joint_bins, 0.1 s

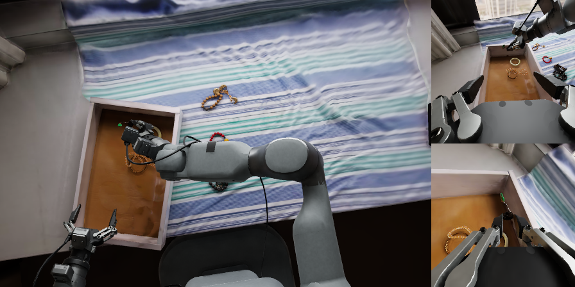R joints 14 87 -88 77 89 -16 30, 545 224 119, 54 45 -71, 79 -55 27, 25. L joints 119 -73 -71 -135 -24 28 35, 298 326 243, 77 -23 -59, -27 -96 1, 100. Camera 337 -35 1328, 8 -1 -100, -15 -99 0

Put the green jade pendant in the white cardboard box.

119 132 128 115 122 132 122 0 128 128 128 128 128 128 128 255
